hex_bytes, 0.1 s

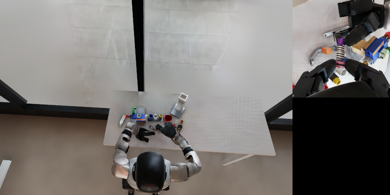R 93 1144 388, -53 76 38, -69 -65 32, 15, tips -11 71 127, -10 94 124, -47 42 59. L 59 1164 358, 94 -24 -23, 30 92 25, 14, tips 5 73 122, 6 94 129, 45 42 56. Camera 1254, 1 88 48, 100 -1 0

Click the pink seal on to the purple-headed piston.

8227FE8138138637BFFFF8008008008008008008008008007F87FA80C807800806FFF800800800800800800800800800
